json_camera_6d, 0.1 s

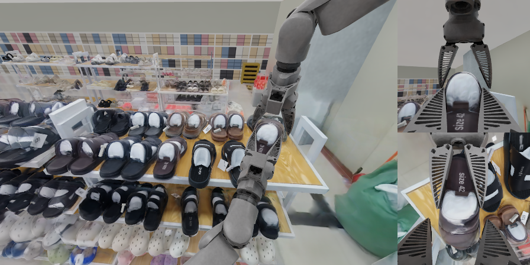R 275 -19 615, 15 65 74, -86 -29 42, 118. L 250 16 592, 46 -69 56, 88 27 -39, 77. Base. Camera 515, 0 -84 -55
{"right": {"position": [0.275, -0.019, 0.615], "rotation": [-0.495, 0.699, -0.516, -0.857, -0.293, 0.425], "gripper": 0.118}, "left": {"position": [0.250, 0.016, 0.592], "rotation": [-0.115, -0.674, -0.730, 0.881, 0.269, -0.388], "gripper": 0.077}, "base": [0.000, 0.000, 0.000]}

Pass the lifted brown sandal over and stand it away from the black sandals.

{"right": {"position": [0.275, -0.018, 0.617], "rotation": [-0.495, 0.699, -0.517, -0.856, -0.293, 0.425], "gripper": 0.120}, "left": {"position": [0.250, 0.016, 0.592], "rotation": [-0.113, -0.674, -0.730, 0.882, 0.270, -0.386], "gripper": 0.039}, "base": [0.000, 0.000, 0.000]}
